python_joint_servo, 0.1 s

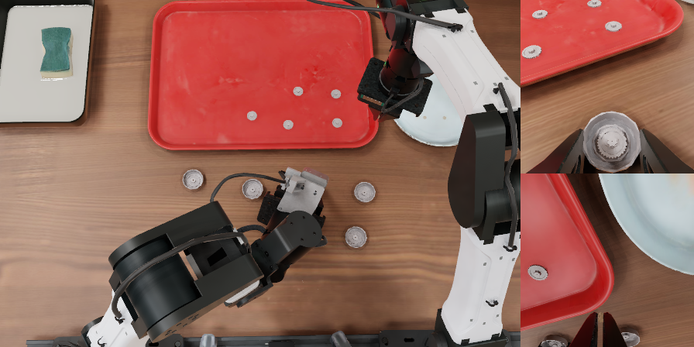R joints 9 124 100 -72 -6 33, 380 -173 72, -13 9 -99, -42 -91 -2, 5. L joints -60 118 30 55 -30 -16, 275 -51 12, 80 -38 -47, -43 -90 -1, 35. Camera 17 29 913, 30 0 -95, -2 -100 0
right.servo_j([0.160, 2.170, 1.737, -1.263, -0.104, 0.579])
right.gripper.move(0.005)
left.servo_j([-1.041, 2.065, 0.526, 0.966, -0.517, -0.280])
left.gripper.move(0.035)

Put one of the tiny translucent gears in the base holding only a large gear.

right.servo_j([0.231, 2.116, 1.683, -1.276, -0.174, 0.662])
right.gripper.move(0.000)
left.gripper.move(0.030)
